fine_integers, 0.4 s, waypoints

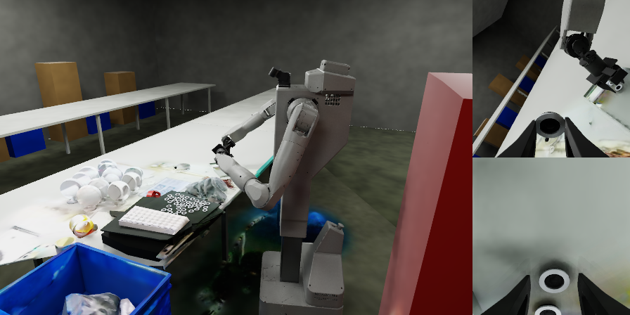R 494 -502 21, 0 1 -100, 92 40 0, 41. L 481 -175 280, 20 -98 0, -63 -13 -76, 24. Base. Head -8 60. Camera 145 1705 911, 12 -93 -34, -99 -12 0
49429,-50231,2110,-17161,-26266,-84,4123,48089,-17475,27951,8788,-18060,19394,2416,0,0,0,-1408,10418

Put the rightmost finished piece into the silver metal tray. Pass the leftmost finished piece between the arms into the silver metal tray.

49246,-47715,16636,-17077,-21923,-1637,4276,48074,-17478,27964,8782,-18056,19373,1872,0,0,2,-1408,10418
